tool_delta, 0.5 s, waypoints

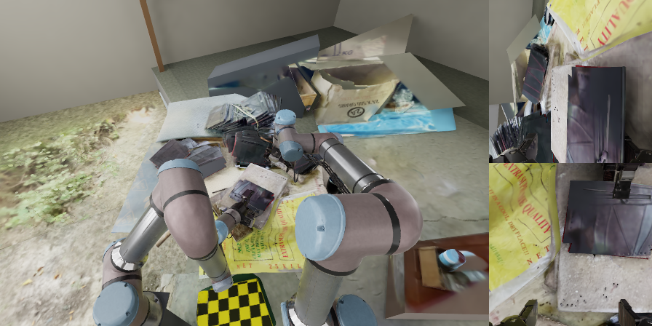R 172 752 682, 5 99 9, -87 0 50, 87. L 37 875 581, 45 42 79, -21 91 -36, 88. Camera 963, 1 73 69, 100 -1 0

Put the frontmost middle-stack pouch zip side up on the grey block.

R500500500500500500501 L499460408500500500499
